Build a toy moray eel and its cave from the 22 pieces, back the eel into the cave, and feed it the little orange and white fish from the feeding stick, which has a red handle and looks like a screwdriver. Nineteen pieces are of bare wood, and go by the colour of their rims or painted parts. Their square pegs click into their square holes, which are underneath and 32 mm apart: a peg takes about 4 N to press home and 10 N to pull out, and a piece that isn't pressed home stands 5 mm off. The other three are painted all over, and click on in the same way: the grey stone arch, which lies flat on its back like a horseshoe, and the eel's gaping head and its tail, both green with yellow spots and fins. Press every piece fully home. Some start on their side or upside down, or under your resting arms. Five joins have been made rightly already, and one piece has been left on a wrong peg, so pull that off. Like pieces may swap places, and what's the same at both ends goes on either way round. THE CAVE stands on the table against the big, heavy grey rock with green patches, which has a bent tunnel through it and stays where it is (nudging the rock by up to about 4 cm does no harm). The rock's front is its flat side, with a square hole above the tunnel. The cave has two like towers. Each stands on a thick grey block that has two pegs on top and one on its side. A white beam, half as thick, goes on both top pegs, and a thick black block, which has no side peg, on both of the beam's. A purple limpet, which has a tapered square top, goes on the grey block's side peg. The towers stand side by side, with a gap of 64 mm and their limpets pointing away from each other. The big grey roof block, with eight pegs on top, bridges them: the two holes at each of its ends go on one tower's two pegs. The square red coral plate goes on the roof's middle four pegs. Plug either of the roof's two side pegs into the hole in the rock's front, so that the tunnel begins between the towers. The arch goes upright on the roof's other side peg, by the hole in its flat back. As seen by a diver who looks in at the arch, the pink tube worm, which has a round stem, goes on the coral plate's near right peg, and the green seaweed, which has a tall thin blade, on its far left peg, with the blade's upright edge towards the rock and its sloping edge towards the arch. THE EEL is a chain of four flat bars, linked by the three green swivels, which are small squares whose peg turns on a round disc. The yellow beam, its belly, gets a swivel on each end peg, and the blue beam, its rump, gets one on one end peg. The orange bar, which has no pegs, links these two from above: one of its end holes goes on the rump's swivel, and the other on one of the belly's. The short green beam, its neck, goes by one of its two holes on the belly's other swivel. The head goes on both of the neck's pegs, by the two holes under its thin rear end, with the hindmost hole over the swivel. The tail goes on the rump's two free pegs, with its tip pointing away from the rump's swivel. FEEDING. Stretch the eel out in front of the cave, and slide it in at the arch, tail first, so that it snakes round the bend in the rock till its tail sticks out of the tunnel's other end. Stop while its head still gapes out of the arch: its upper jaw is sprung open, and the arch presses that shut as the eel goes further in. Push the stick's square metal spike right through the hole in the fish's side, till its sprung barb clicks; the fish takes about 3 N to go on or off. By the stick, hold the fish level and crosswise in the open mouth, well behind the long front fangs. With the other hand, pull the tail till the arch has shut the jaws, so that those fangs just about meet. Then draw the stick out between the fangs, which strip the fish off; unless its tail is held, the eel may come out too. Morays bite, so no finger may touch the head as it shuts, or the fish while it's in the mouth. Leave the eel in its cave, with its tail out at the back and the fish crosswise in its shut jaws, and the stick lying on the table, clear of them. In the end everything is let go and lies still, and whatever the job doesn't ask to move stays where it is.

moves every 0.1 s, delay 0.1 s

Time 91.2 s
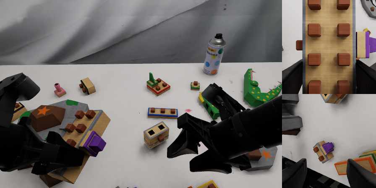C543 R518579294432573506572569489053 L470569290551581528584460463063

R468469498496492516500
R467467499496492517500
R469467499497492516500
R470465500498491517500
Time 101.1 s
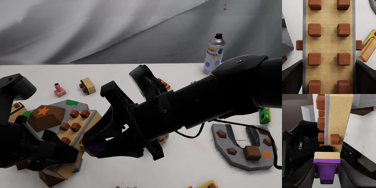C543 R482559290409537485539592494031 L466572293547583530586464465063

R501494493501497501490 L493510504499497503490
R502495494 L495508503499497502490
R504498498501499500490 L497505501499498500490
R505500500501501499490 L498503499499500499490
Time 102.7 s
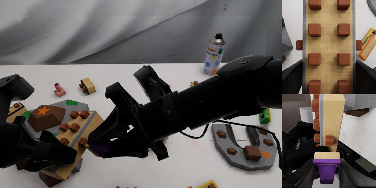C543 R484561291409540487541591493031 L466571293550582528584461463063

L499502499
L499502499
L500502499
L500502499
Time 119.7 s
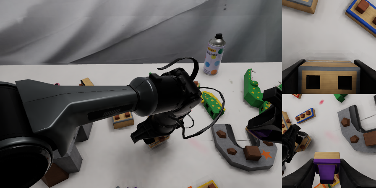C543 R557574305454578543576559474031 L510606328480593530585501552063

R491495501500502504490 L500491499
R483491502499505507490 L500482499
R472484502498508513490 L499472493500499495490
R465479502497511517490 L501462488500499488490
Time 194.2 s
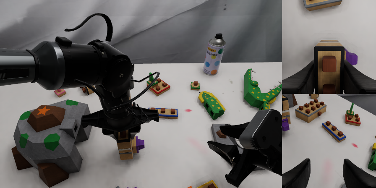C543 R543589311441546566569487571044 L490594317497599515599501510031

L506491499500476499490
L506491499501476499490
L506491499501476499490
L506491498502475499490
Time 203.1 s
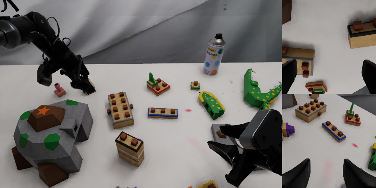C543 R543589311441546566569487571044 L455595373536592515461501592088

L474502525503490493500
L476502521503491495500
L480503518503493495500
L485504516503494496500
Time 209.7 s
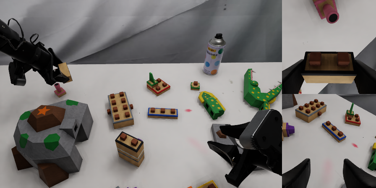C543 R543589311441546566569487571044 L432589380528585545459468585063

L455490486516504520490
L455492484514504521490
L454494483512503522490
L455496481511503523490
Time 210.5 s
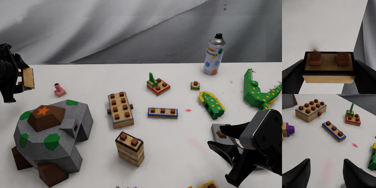C543 R543589311441546566569487571044 L408584367499576565489436576063

L471501484504501516490
L468502482503501518490
L466503478503500520490
L471502482502500517490
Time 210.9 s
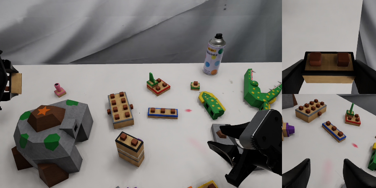C543 R543589311441546566569487571044 L400585360487573567502433574063

L469503480501500519490
L467504476500500521490
L472503480500500518490
L471504478498499519490
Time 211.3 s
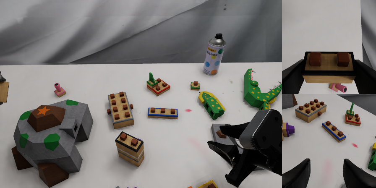C543 R543589311441546566569487571044 L393586354476570568514433573063

L469504474497498521490
L473504478497498517490
L471505474496498518490
L470507471495498520490
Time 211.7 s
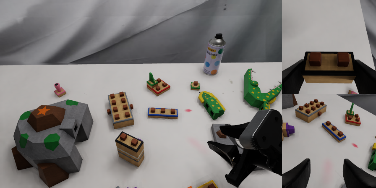C543 R543589311441546566569487571044 L386588347464566566525439575063

L476505476496499517490
L475506474494499519490
L473507470493499521490
L477505475494500517490
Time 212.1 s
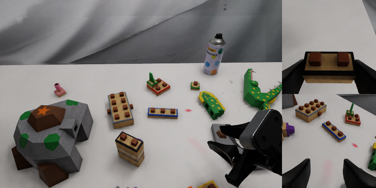C543 R543589311441546566569487571044 L379591338451562561536450579063

L477506473493499517490
L477508470491499519490
L481506476492499516490
L480508472491499516490
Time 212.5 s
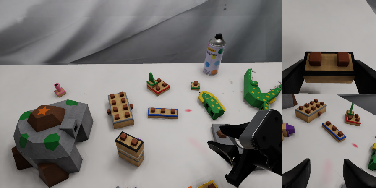C543 R543589311441546566569487571044 L374592330442558557542461582063

L479512468488499517490
L477516462486498519490
L479515465485499519490
L484511473488499515490
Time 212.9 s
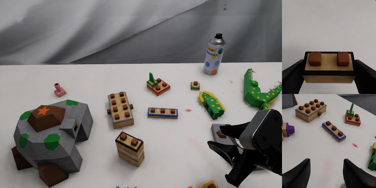C543 R543589311441546566569487571044 L367596319431553549547481586063

L487511479490500512490
L490512482491500510490
L491513483492499509490
L493511486493500508490
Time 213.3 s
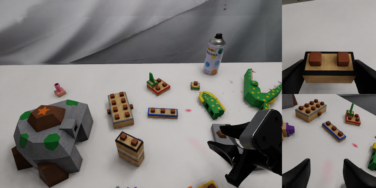C543 R543589311441546566569487571044 L365599314426550544548494587063

L493509488494500506490
L495506491495500505490
L496508494496500503490
L497509495497501503490
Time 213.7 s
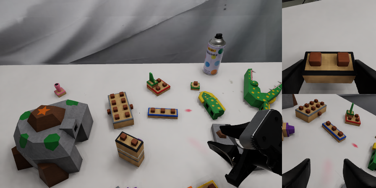C543 R543589311441546566569487571044 L364601312424549542548499588063

L498511495
L498510496
L498507496
L498504496
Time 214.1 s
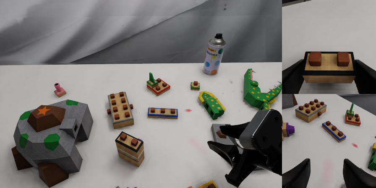C543 R543589311441546566569487571044 L363604312424549542549501587063

L498503496
L498503495
L498503495
L498502496
L498502497
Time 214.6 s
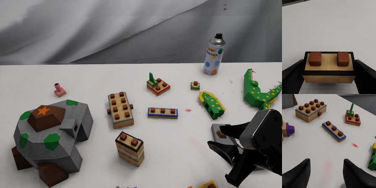C543 R543589311441546566569487571044 L363604312423548542549501587063

L499501498
hold
hold
hold
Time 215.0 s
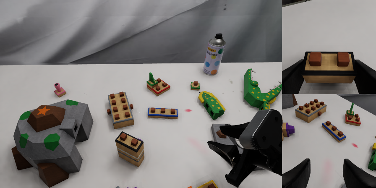C543 R543589311441546566569487571044 L363604311423548542549502587063

hold
L500504500
L500507500500499499490
L500509500
L500507501
L499506502
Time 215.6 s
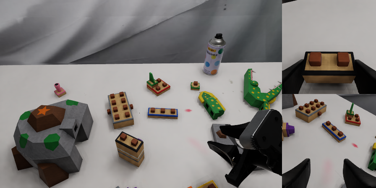C543 R543589311441546566569487571044 L363607310423549541548503588063

L499505503
L499506503
L499503503
L499501503
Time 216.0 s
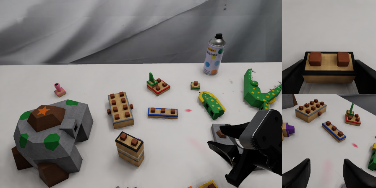C543 R543589311441546566569487571044 L363609310423549541548502588063

L499500503
L499500503
L500501502
L500500502
L499500502
L500500502
L500500502
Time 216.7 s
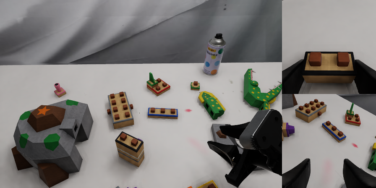C543 R543589311441546566569487571044 L363609310423548541548502588063

hold
hold
hold
L500500500500500500514
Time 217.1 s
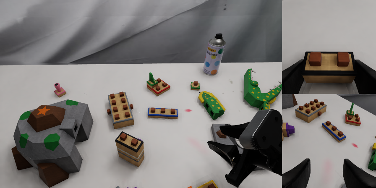C543 R543589311441546566569487571044 L363609311423548541548502588063

L500501500500500500513
L500501500500500500509
hold
hold
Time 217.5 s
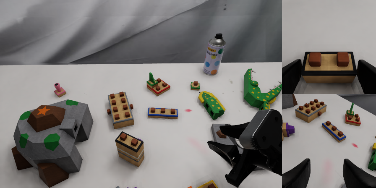C543 R543589311441546566569487571044 L363609311423549541548502588075

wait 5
L507494497
L514490493
L525481493502502497500
L533474494503503494500
L532475506502508490500
L528479518500512487500
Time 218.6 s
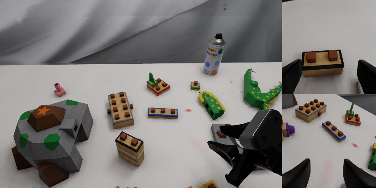C543 R543589311441546566569487571044 L370602311426549546551497586075

L519488516498510490500
L518488522497513492500
L517485525496516493500
L517483527494520494481
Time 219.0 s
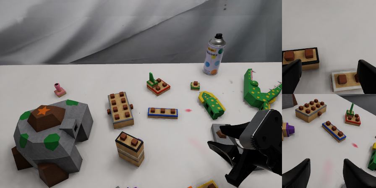C543 R543589311441546566569487571044 L378597319440559555562490578075

L517483526491522495481
L515485521489522497490
L513487517488522499500
L511489512488522500500
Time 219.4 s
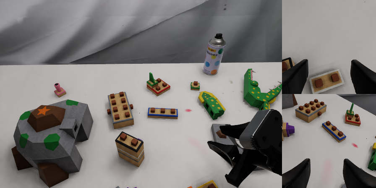C543 R543589311441546566569487571044 L382593326456566560576492565057

L509490510488522501500
L507492508488522502500
L506492506488522503500
L504494504488521503500
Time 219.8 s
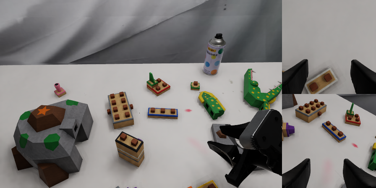C543 R543589311441546566569487571044 L385590330470574560589499545057

L503497501487521503500
L500500498486521503500
L498502495486521503500
L494504492485520503500
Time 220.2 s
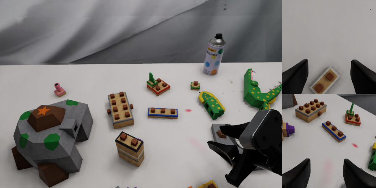C543 R543589311441546566569487571044 L385589331481581556597506523057

L492506490485520503500
L489507487484519504500
L488508485484519504500
L485509482483519503500
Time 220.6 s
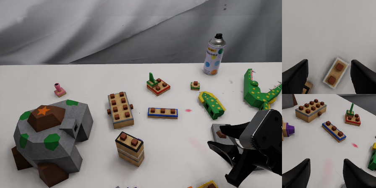C543 R543589311441546566569487571044 L381590328489588545599512501057

L483510481483519503500
L481511478482518502500
L480512476482518502500
L479513474482517501500
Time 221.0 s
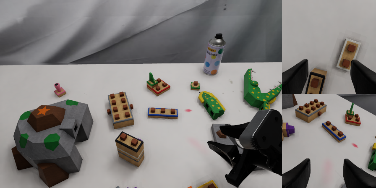C543 R543589311441546566569487571044 L374594322494596528596513476057

L480513475483516501500
L486510480487512500500
L489509483490510499500
L491508485491508499500
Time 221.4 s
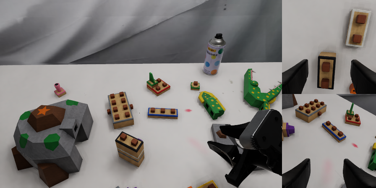C543 R543589311441546566569487571044 L368597316496599516592510462057

L491507486492507499500
L493506487493506499500
L494505489494505499500
L497503492496504499500
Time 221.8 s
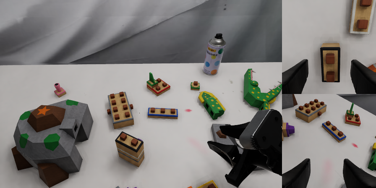C543 R543589311441546566569487571044 L365600313497600509589507455057

L498503493496503498500
L498504493496503498500
L498506493496503498500
L498506492496503499500
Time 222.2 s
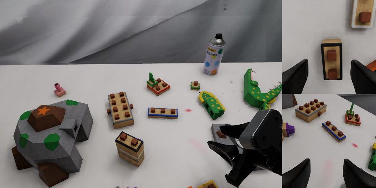C543 R543589311441546566569487571044 L363602311498600506588505452057

L499504494497502499500
L500501495
L501500496
L501499497
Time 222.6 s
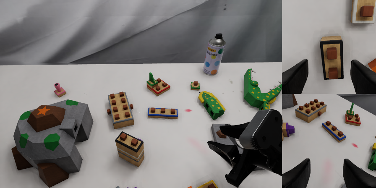C543 R543589311441546566569487571044 L363603311498600504587504451057

L501499497
L501499497
L501499497
L501500498
hold
